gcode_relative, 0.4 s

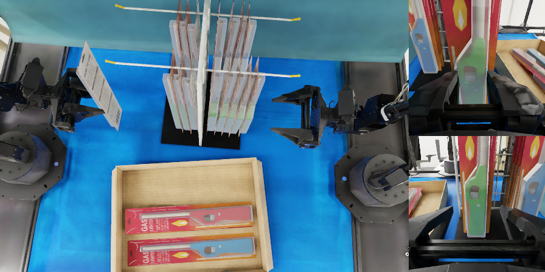R 136 -184 151, 3 100 1, 100 -3 0, 69. L 132 240 169, -4 -100 -3, -100 4 4, 36. Camera -141 -16 916, 27 1 -96, 6 -100 1

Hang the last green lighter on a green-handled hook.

T1 G91 G1 X0.0 Y0.0 Z0.0 A0.0 B0.0 C0.0 S70.2
T2 G91 G1 X3.5 Y-9.5 Z-2.4 A1.2 B-0.9 C0.1 S0.0
